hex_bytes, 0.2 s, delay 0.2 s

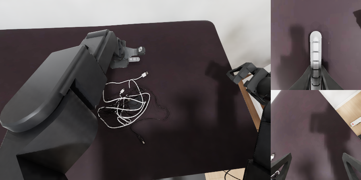R 375 433 205, -7 82 57, 83 36 -42, 99. L -33 536 353, 23 91 34, 8 33 -94, 18. Camera 561, 3 93 36, 100 -3 0

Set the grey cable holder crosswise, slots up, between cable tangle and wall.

80080080080080080001D8027FF7F7800800800FFF
